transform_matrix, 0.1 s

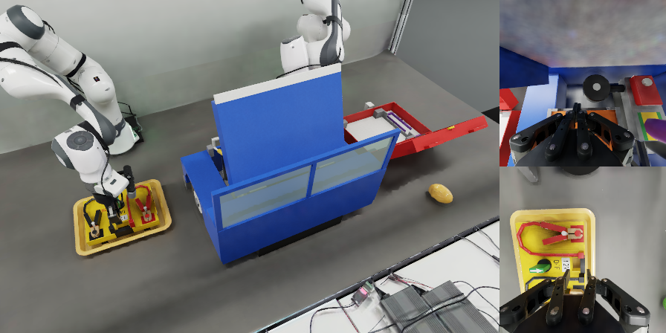R 507 -584 117, 0 0 -100, 100 -5 0, 37. L 563 113 254, 48 0 -88, 1 -100 0, 0. Camera 1335 -459 1077, -64 29 -71, 41 91 0
right matrix: 0.048 0.999 -0.002 0.507 0.999 -0.048 0.001 -0.584 0.001 -0.002 -1.000 0.117; gripper: 0.037
left matrix: 0.876 0.009 0.482 0.563 0.008 -1.000 0.005 0.113 0.482 0.000 -0.876 0.254; gripper: 0.000

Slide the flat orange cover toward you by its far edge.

left matrix: 0.875 0.011 0.484 0.577 0.008 -1.000 0.008 0.104 0.484 -0.003 -0.875 0.226
